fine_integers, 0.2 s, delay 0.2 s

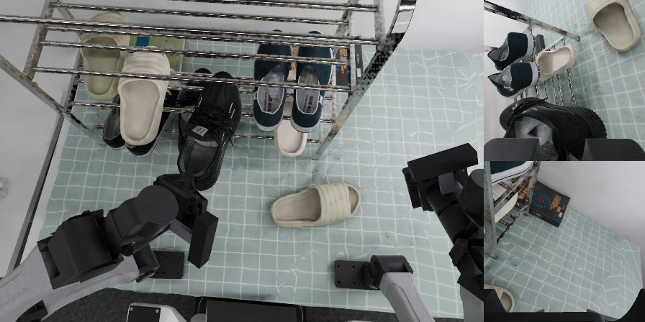R 204 -323 282, 81 -2 -59, 27 -88 40, 49. L 173 162 308, 57 -51 -65, -67 18 -72, 8. Camera 23 48 915, 30 1 -96, 5 -100 0
20396,-32305,28193,25195,6312,12751,4881,17323,16221,30788,-14607,22374,-11960,794

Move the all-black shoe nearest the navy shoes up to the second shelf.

20397,-32305,28165,25210,6321,12724,4907,24735,12400,31242,-15479,21533,-12089,0
